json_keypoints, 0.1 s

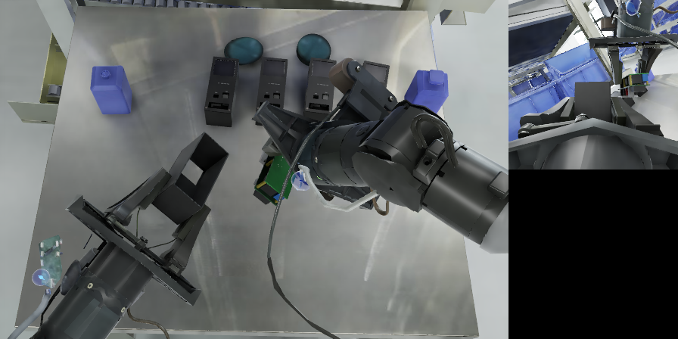R 264 -29 149, 38 33 -86, 43 77 48, 34. L 200 94 181, 84 -54 0, -46 -71 -53, 40. Camera -4 20 712, 41 -1 -91, 1 -100 2
{"right": {"points": [218.3, -68.8, 253.2, 252.1, -49.6, 136.5, 275.0, -8.3, 162.4]}, "left": {"points": [99.2, 159.5, 181.2, 186.2, 72.9, 165.6, 213.8, 115.9, 197.2]}}

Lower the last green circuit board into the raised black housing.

{"right": {"points": [205.8, -66.4, 312.4, 245.1, 3.2, 222.3, 254.7, 13.3, 236.6]}, "left": {"points": [99.2, 159.5, 181.2, 195.4, 87.3, 176.1, 204.6, 101.6, 186.6]}}
